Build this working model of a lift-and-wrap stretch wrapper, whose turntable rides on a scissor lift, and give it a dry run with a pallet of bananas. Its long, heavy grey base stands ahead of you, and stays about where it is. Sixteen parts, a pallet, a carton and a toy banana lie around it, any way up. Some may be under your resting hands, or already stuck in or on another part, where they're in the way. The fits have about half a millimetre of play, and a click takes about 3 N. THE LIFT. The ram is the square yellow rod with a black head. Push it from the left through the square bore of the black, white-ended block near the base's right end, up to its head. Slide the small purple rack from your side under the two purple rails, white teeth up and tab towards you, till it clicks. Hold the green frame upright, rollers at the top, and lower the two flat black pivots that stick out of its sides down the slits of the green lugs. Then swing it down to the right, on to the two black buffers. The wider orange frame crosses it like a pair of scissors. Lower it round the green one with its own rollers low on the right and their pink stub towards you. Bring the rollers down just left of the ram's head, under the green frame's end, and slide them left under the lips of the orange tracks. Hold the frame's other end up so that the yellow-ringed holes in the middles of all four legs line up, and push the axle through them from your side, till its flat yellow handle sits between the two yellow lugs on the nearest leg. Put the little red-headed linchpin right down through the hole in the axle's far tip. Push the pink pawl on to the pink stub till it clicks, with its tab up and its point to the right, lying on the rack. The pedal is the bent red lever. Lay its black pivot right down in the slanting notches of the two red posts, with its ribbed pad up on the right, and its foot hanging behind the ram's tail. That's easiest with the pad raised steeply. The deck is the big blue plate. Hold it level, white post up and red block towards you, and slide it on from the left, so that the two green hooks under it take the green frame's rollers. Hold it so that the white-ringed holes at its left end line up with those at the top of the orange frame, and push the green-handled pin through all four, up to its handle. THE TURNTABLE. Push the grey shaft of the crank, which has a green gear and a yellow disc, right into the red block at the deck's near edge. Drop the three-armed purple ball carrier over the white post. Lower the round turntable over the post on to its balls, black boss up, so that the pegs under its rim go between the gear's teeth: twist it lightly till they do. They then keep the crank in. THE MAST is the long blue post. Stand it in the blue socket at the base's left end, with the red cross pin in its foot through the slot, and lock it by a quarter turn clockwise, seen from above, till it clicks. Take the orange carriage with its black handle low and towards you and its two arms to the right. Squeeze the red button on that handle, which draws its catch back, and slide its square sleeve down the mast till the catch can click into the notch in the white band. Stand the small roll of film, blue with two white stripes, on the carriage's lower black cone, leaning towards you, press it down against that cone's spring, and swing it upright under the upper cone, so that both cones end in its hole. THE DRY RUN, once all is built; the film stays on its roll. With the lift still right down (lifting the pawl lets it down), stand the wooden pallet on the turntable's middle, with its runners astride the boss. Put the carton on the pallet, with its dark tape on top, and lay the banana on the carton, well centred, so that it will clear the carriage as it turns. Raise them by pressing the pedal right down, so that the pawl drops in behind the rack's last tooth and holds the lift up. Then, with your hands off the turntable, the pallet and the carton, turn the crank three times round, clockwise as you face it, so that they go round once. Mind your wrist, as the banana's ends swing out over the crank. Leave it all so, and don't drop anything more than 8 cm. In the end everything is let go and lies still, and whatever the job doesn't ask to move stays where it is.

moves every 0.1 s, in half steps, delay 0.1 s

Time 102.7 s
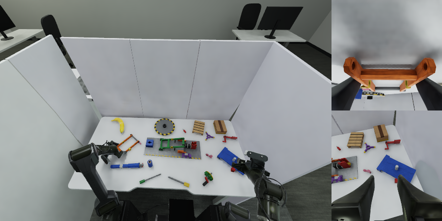C546 R599664321518567572597503474037 L419731372541578547426498567088

L526430519504510500490
L550420539510522502490
L589418561514534502490
L612420568514542502490
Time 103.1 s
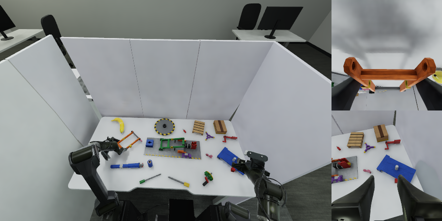C546 R599664321518567572597503474037 L423722377542578547430495571088

L630422565516546502490
L635422558517546503490
L641430540514544502490
L646436527512542501490
